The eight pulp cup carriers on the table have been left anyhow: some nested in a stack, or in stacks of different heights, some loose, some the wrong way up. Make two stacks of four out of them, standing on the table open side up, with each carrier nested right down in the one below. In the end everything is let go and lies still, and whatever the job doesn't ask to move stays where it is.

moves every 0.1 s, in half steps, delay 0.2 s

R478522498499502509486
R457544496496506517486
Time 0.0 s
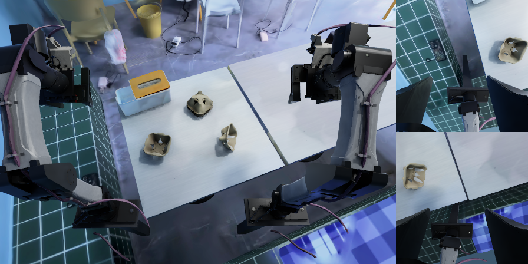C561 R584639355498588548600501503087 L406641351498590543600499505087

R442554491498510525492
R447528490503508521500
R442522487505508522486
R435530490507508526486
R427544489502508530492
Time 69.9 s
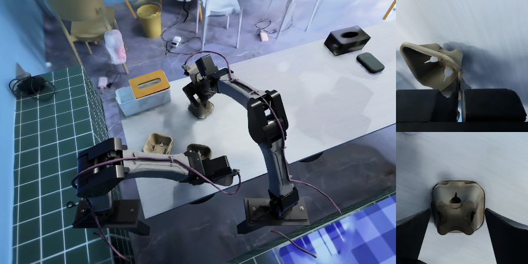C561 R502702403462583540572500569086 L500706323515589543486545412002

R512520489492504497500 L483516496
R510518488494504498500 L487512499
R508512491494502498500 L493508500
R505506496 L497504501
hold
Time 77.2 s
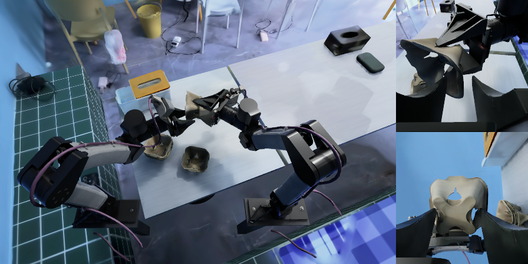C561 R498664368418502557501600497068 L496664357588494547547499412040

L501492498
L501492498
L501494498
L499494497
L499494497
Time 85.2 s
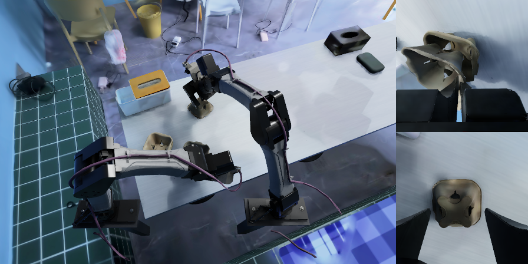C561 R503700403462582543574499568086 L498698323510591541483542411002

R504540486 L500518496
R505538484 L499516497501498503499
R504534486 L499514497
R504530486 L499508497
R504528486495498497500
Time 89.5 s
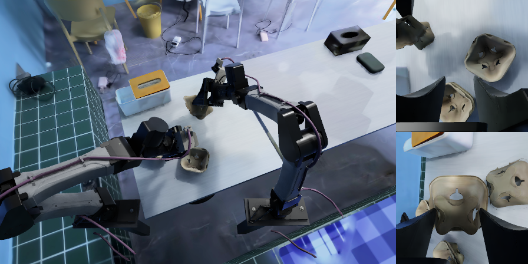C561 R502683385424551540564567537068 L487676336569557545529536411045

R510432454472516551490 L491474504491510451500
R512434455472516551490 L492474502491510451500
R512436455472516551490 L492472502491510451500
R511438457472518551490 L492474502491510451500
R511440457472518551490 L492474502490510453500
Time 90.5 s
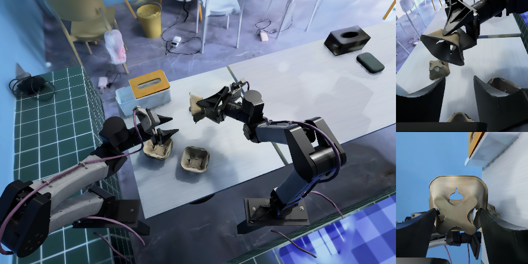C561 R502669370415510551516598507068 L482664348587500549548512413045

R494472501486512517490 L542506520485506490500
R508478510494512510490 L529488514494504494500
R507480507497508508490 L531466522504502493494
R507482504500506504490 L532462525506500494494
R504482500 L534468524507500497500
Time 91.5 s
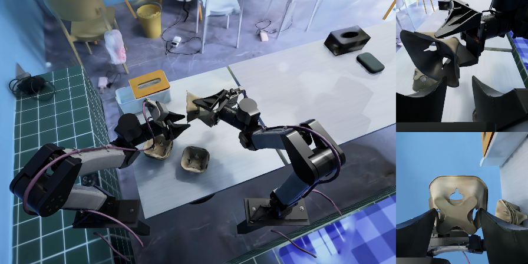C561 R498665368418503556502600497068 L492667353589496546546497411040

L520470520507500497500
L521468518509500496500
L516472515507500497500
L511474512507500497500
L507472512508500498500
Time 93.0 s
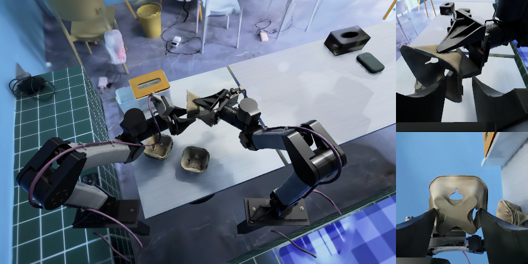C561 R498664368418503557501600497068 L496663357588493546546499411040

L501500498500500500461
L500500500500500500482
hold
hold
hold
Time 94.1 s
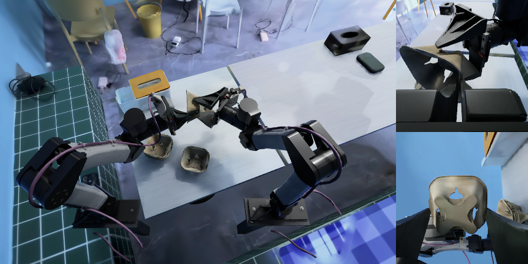C561 R498664367417503556501600497086 L496663357589493546546499411002

R525500502 L480504494500500504499
R549500501 L459506490501500510499
R556508505506494487500 L464508475504504524499
R550512511511488476500 L477510462509506534499
R524512515520480465500 L496514455514508542499
R505498522531474463500 L505502463521508542499
R493488526538472463500 L509490470526508541499
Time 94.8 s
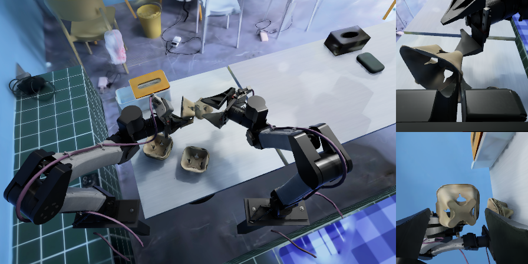C561 R507669370418513556510599492086 L491670353589512544544500410002

R493494529539472461500 L508488479528504542499
R494508532538474460500 L506494483527502543499
R495518537536476459500 L505496484527502543499
R496524540534476458500 L504496486527500543499
R495522544534476458500 L504496486524500544499
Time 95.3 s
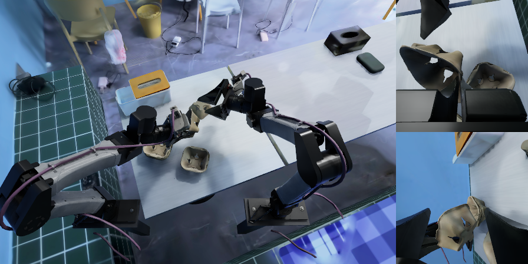C561 R506671374416531545539592509086 L494676342583542535531518406002

R494520546534476458500 L503500488521500545499
R493522548534478458500 L502506489520498546499
R494526551534478458500 L500516488519498548499
R490530548534478455500 L501518487518498547499
R490532548534478455500 L503516488518498547499
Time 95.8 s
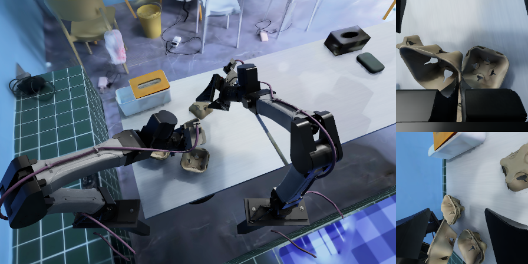C561 R506675381421548538560576527086 L496679334568565534515532407002

R492532550534480455500 L503514488518498547499
R493532552531480456500 L503514488518498547499
R494534553529480455500 L501514487517498544499
R494536553529480455500 L502514485517498544499
R494538551527480453500 L504514483517498544499
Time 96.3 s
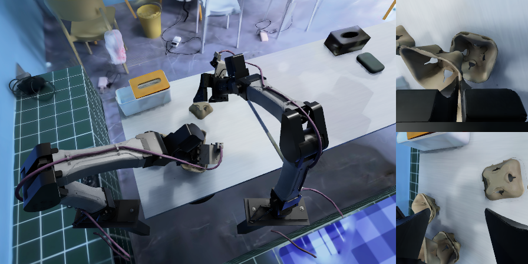C561 R505679386431563536572554544086 L497684328547582534499539408002

R495538549527480453500 L506514483517498544499
R495540552527482453500 L506514483515496543499
R497544553525482454500 L506506494514494526499
R498546551523482453500 L504498505512492510499
R501538539517488466500 L498490511511492502499
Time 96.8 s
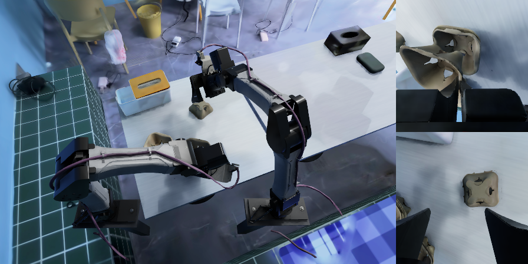C561 R503684394448576538576522561086 L499690321518592536479540411002

R502538530513492475500 L496492510507492500499
R501536524509494482500 L497496505507494500499
R498538522506496487500 L497498505504494500499
R495538518505496489500 L498498503504496500499
R494536517504496490500
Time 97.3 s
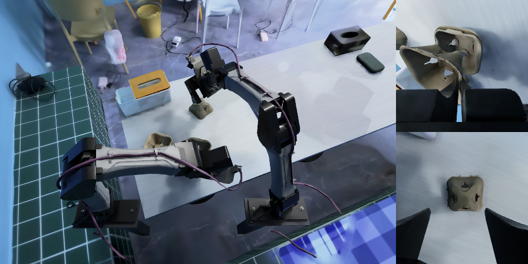C561 R504690398458581541574505567086 L499688322516590540481542412002

R493534515504496493500
R490536515504496493500
R492536512503496492500
R494538506498498492500
R494536506497498493500
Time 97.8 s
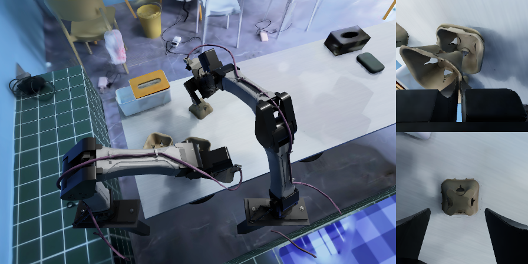C561 R503692400460581543573500568086 L498688322516590541482544412002

R496528507
R494522506
R494518506
R494518506
R495516504
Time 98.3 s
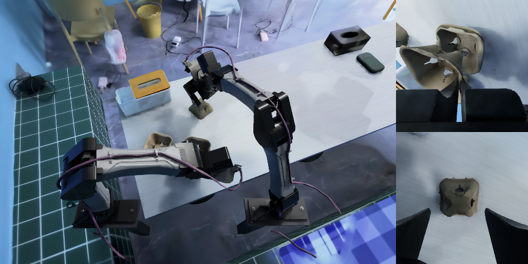C561 R503694400462582542572499569086 L498688322516590541482544412002

R496510502
R496502502
R498498503
hold
hold
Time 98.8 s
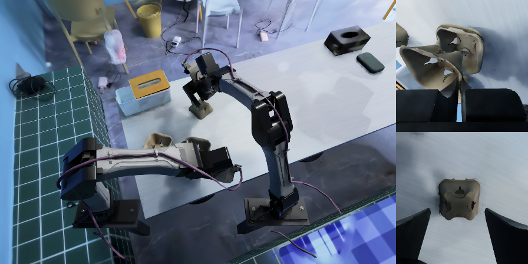C561 R503696400462583541572499569086 L498688322516590541482544412002

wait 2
R504520498500504504500 L497528501499498502499
R508536498500506507500 L497552501501498503499
R515542488495506504500 L496552500
R519540481492506502500 L481560497498498511499
R512528489495506504500 L481558500499496509499
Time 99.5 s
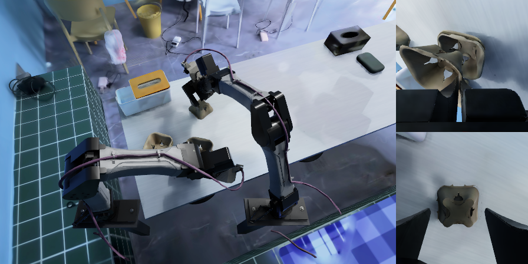C561 R502699402460581544572498569086 L501691322517589542482544412002

R512528489494506501500 L481556500500496507499
R511526486494506501500 L478552498501496510499
R511522490494506501500 L479538499500496507499
R514526490493504500500 L481528500501496506499
R514528490493504500500 L481520500
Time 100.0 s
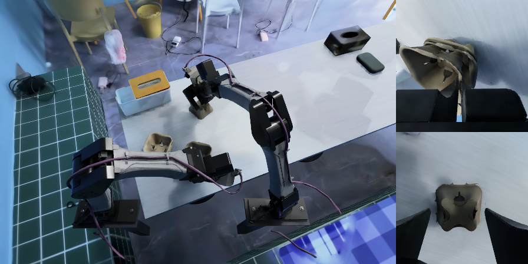C561 R502703401460580545573498568086 L500699322514590541481543412002

R512534489493504500500 L481518500
R513542487493504500500 L481518500
R513544487491504499500 L481518500
R514540485491504499500 L486512500
R513532487491504499500 L493506500
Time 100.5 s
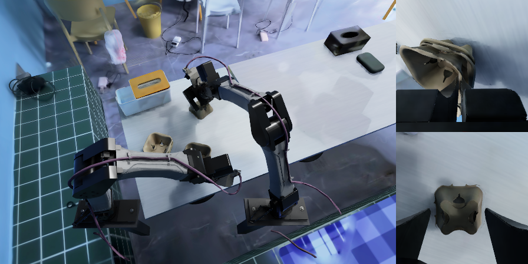C561 R502706402460580545573498568086 L499701322513590541481543412002

R513524487491504499500 L497502501
R513522487493504500500
R512520489493504500500
R512518489493504500500
R509514489493502500500
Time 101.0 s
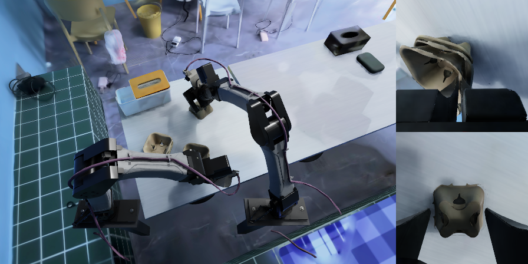C561 R502707401460580545573499568086 L498702322512590542482543412002

R507510493
R506506494
R505504496
R504502498
hold
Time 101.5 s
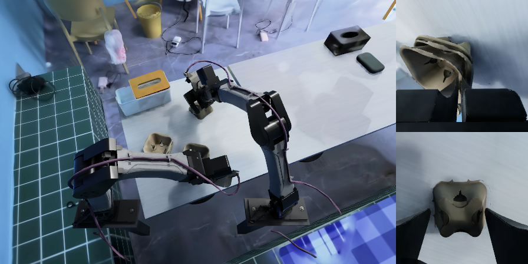C561 R503709400461581543574500567086 L498702322512590542482543412002

hold
hold
hold
R500498500500500500463 L500500500500500500515
R500498500501500498463 L500500500500500500515
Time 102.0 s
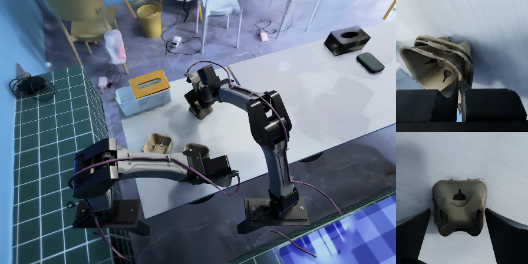C561 R503710400461582542574501567086 L498702322512590542482543412002

R499498502503500499478 L500500500500500500511
R499498502503500499479
R499498502503500499479
hold
R497486505 L496478491
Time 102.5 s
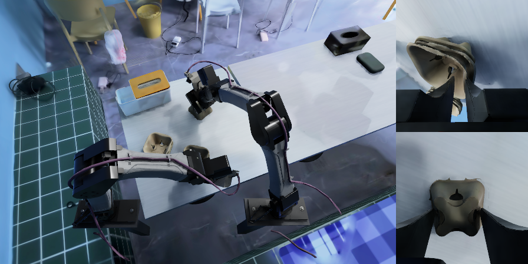C561 R503710399461582542574501567072 L498702322512590542482544412016

R496472507 L492456479
R496444507501502503490 L493424474499500497512
R493416507500504507490 L508390479503498488512
R488402504499508523490 L519378500504496464517
R484392499499514539490 L515388517503494447510
R487392487494518551490 L500412526499494442508
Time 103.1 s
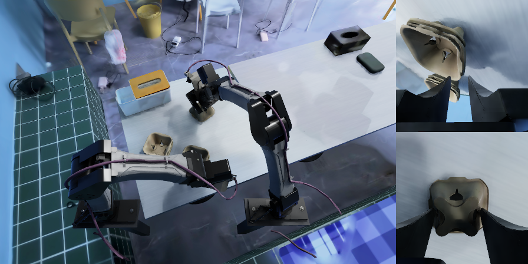C561 R504708397463585538575503566072 L494696318506591540478541411029

R490396475491518556490 L482440529495496449500
R489410465486518555490 L477462525491498454500
R488420459483516553490 L479470522491502454500
R486422458482516555490 L480470520492504452500
R488420459482516555490 L481468519492506452500
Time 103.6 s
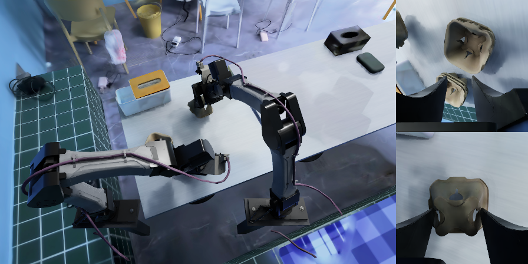C561 R504697394445574539578530554072 L493682325538581544503546411039

R491418459482516555490 L483468515492506452506
R491418459482516555490 L484470514492506452506
R492420457482514555490 L485470512494508451505
R493422455480514554490 L487470513494508451500
R496422455478514553490 L488468511492510450500
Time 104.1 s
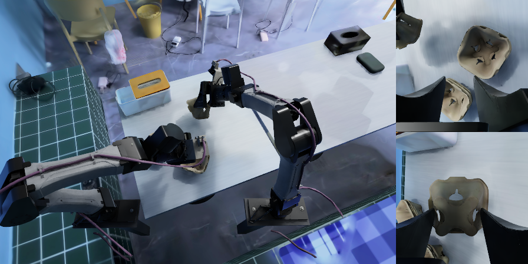C561 R504690388430559540571557541072 L489678332559567545520541411045

R496424455477514551490 L489468510492510450500
R496424457477514551490 L491468506493510448500
R499426457477514551490 L492468505491510447500
R499428457477514551490 L491470504490510449500
R501432458474516552490 L492470502490510449500
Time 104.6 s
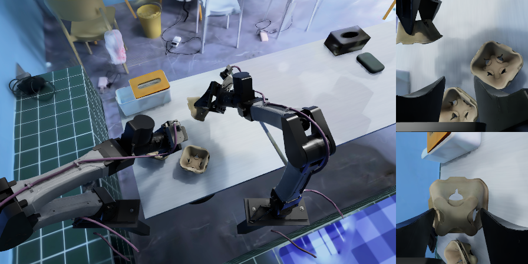C561 R503682381419539544553580527072 L485674339576544547535532412046

R501432458472516551490 L493470500490510449500
R500436460472516551490 L493472500488510448500
R497436460473514549490 L493476503487510449500
R495438463473516549490 L494484506484510451500
R476442468475516546490 L510492511481512459500
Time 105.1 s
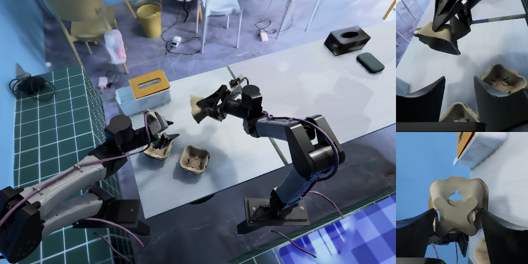C561 R504672372415516550524597510072 L482666347586509549547518414046

R453446473477516540490 L526494519479510463500
R464456486483512527490 L540498519482510476500
R485466502491512518490 L544502516484506488500
R501472510498512511490 L533486512494504494500
R500478507501508506490 L533462519504502493494
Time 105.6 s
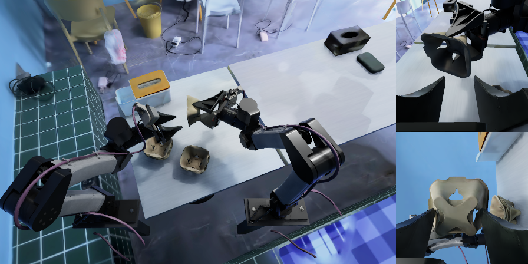C561 R498667366415505553504600497072 L485667351588495547547501412046

R499480502502504504490 L533458523507500493494
R497480501505502503490 L534464524506500494500
R497480498 L523466520508500495500
R498480499 L519464519508500495500
R498482499 L520464517508500495500
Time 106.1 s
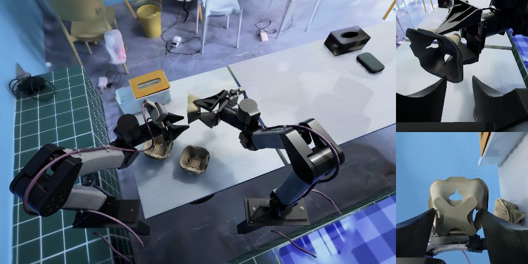C561 R499666368417504556502600495072 L491668354589497546546497411040

R500488500 L523466517508500495500
R499494502 L523468517508500495500
R499496502 L523468517508500495500
L523464517509500496500
L517464514509500496500
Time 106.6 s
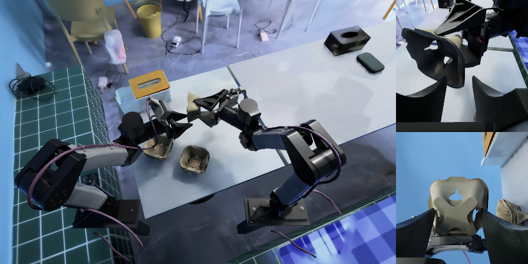C561 R499665367417503556501600497072 L494668355589497546546497411040

L511466512509500496500
L508470510508500495500
L508472510508500495500
L509470508508500495500
L507470507507502497500
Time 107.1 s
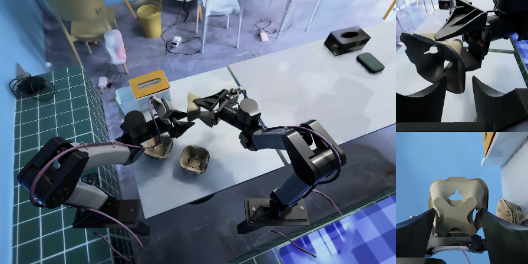C561 R499665367417503556501600497072 L495667356588496547546497412040

L506474506507502497500
L503484502
L501492498
L501494498
L500494500
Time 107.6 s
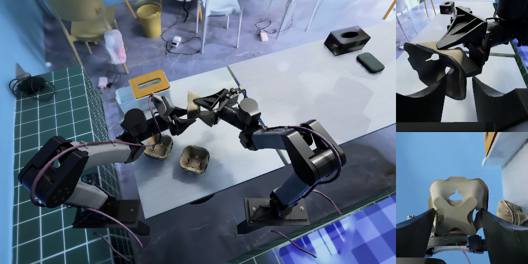C561 R498664368417502556501600497072 L496664357588494546546498411040

L500496500
hold
hold
hold
L499498497500500500460
L499498497500500500460
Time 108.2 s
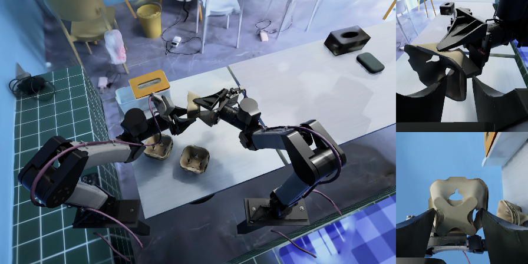C561 R498664368417502556501600498071 L496664357588493546546498411040

L498498499502500501481
hold
hold
hold
R500502500498502499516
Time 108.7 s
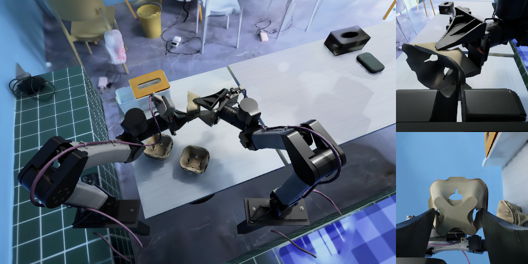C561 R498664368417502556501600498071 L497664357589494546546498411002

R500504500498502499516
R501502498498500499514
R500502500
hold
hold
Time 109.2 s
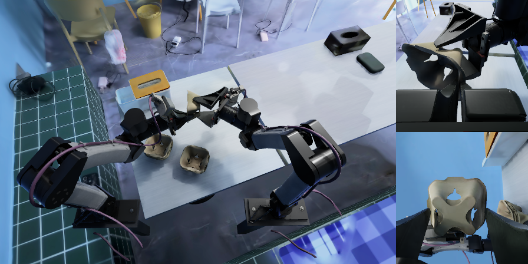C561 R498664368417502556501600498086 L496663357589493546546500411002

R523498501 L479504496500500504499
R547498501 L459508490499500509499
R570492495500500493500 L465512477502504523499
R583490485498496485500 L480528464503506535499
R560488477501494487500 L496524469507508530499
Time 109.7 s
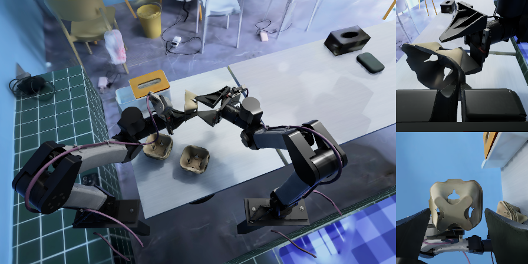C561 R504664370419504558502600496086 L492663356588499547547500412002

R553478470507490478500 L505510474514508530499
R555482466504488467500 L512510474515508536499
R568460472510490462500 L514508471516508541499
R566430478525486461500 L512502477520504543499
R540442485526486474500 L510500480521504545499
